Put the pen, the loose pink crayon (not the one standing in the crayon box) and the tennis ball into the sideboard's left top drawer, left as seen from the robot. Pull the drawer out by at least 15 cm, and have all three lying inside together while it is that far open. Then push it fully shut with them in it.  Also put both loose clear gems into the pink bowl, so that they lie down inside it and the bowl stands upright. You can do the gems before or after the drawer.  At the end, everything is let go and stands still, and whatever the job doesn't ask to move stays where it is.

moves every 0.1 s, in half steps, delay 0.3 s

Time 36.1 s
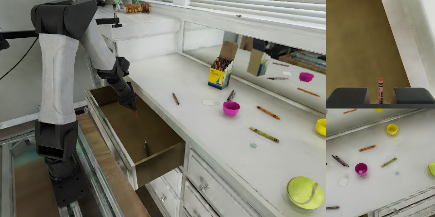C535 R468630426521584550592466520006

R497604466486498502495
R501564486493498501495
R503546495
R502540490494498500517
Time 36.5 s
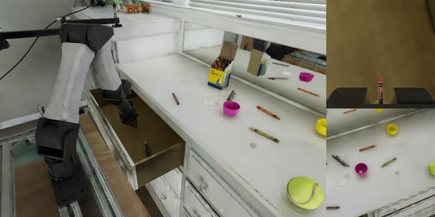C535 R467651421520588544592468522006

R500540484493498501517
R500538482490498501515
R500536482492498499500
R500536482493498501500
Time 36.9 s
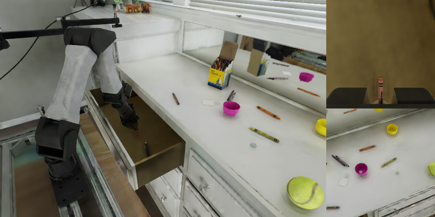C535 R467652423520587546592467522025

R499536480490498501500
R499532480491498502500
R501518489
R503506497
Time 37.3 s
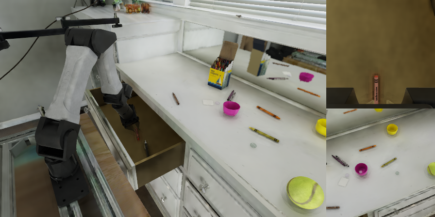C535 R467654422520587545592468523022

hold
hold
hold
R499502496
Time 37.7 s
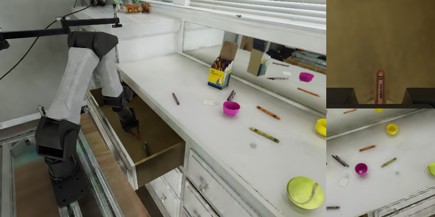C535 R467656421520588543592468524022

R499502496
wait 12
R497470497
R496440495
R497384500
R502328527512500495500
R505296546520500493500
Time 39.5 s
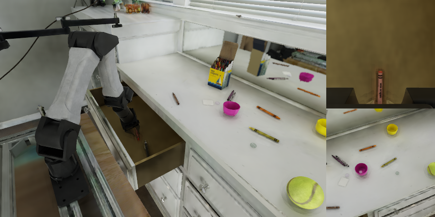C535 R467657417518591538592471525022

R502294546522500495500
R496308530517500496500
R496312530516500497500
R503304534520502496500
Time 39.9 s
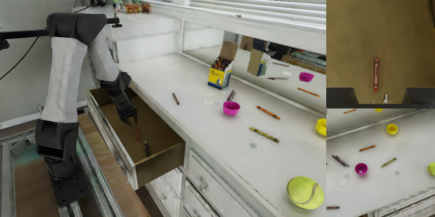C535 R466631416518591537592471526022

R509296535526506494500
R535318501533522490505
R562346465536536487505
R594394422535554486509
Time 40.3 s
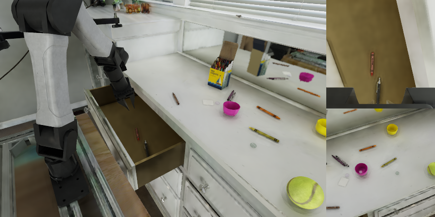C535 R466606414518592535592472526022

R608436389531564487505
R608468374526568488508
R606474372528568489505
R606468378531566487509
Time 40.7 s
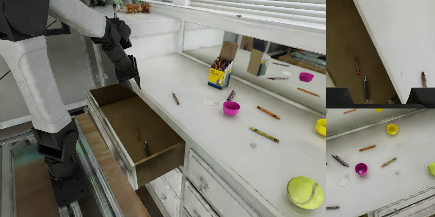C535 R479588405532583546593465499032

R604464379532564485505
R601466382531564487508
R597470380529562488505
R596472384532560488509
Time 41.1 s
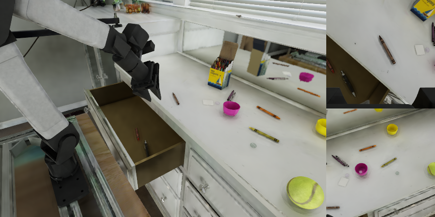C535 R498586384553574541583462460042

R594472385532558488506
R591472388533558490509
R591478391533558490505
R596482394533558493508
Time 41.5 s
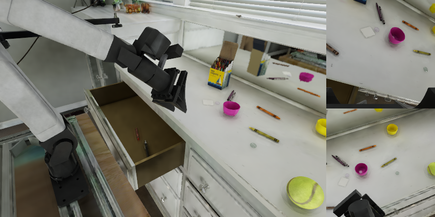C535 R517583362572565527559465427052

R605472395535558489505
R616456396535560483508
R619450396536562480505
R617454397534562481508
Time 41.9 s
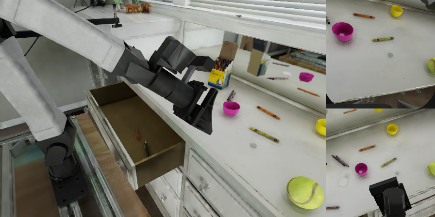C535 R532584341579560509530475408061

R615458394533562483506
R607468400527554482506
R602476407523546483500
R579488432515530487500
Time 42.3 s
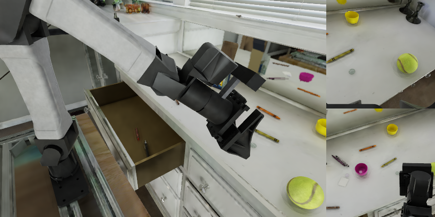C535 R550582323582556492497489401071

R562494455509518489500
R540486479505510490500
R528474492504506489500
R521466497502504487500
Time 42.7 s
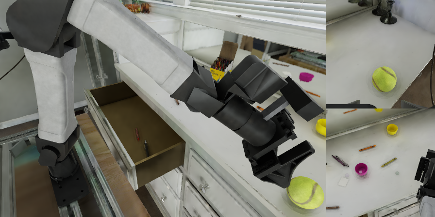C535 R563585310581555481479498402072

R521464497501504489500
R517468498502504490500
R517468498501504492500
R514474498502504493500
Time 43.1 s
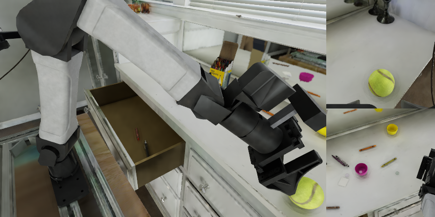C535 R564586309582554481478498402072

R509482498
R502492499
hold
hold
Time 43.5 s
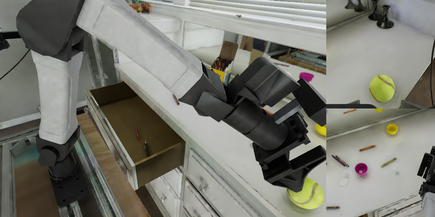C535 R566582309583552480477500403072

hold
R522506492
R545514485
R558532482
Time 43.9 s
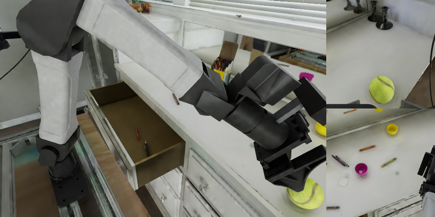C535 R566582308583552480476500403072

R551554480
R534566484
R525564492
R515554495
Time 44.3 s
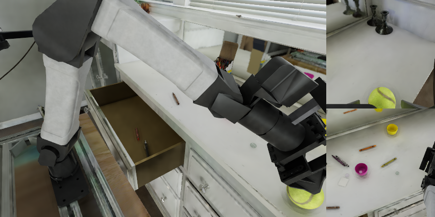C535 R574584306584551479475501403072

R511546498
R504536499
R500534500
R497528500
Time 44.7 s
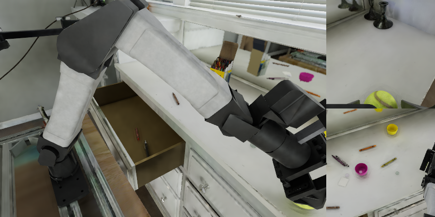C535 R578592305583551478474501403072

R494528500
R494528500500496506500
R494528500500496506500
R494528500500496506500
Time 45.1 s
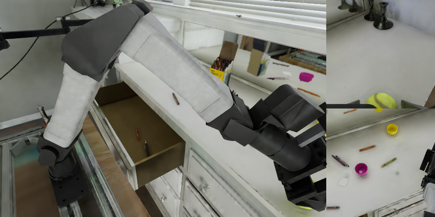C535 R579592305584550478474501403072

R494524500
R494516502
R495510504
R495508504
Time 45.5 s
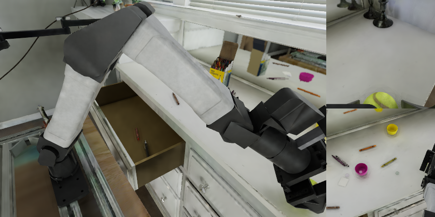C535 R578595304583551478474500403072

R494510502
R494508502
R496508501
R496504501
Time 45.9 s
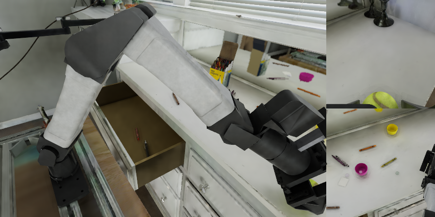C535 R579595305583551479476500403072

hold
hold
hold
hold
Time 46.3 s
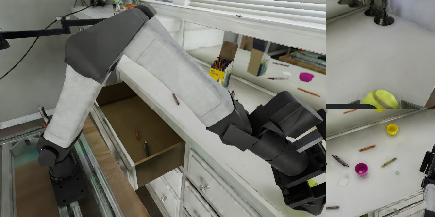C535 R578596305583552479476500403072

hold
R502498499499500498460
R502498499499500498460
R500498500500500500460
R500498500500500500460
